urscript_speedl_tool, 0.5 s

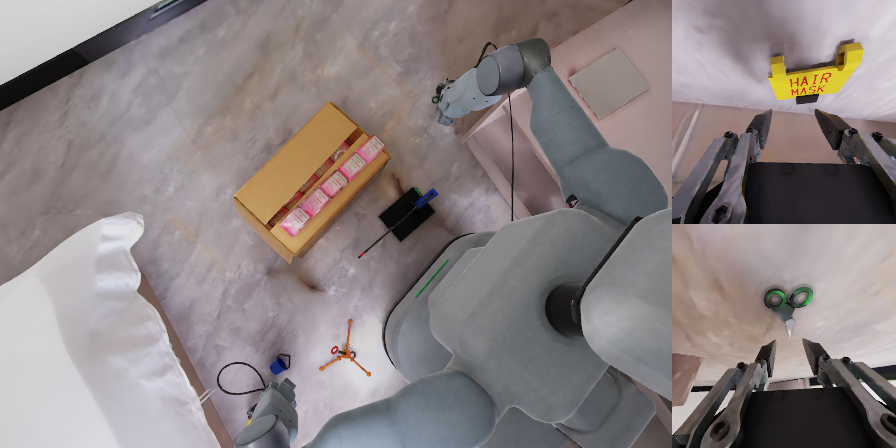R 433 1227 701, 18 77 62, -96 0 28, 40. L -269 1217 -529, -37 75 -55, 78 -6 -62, 59. Camera 1285, 0 99 13, 100 0 0

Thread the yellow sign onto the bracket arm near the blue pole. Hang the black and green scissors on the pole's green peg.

speedl(in_tool([-0.002, -0.005, 0.001, 0.00, 0.00, 0.00]), a=5) # right
rq_move(153) # right
speedl(in_tool([-0.030, 0.040, 0.040, -0.05, -0.12, -0.16]), a=5) # left
rq_move(104) # left
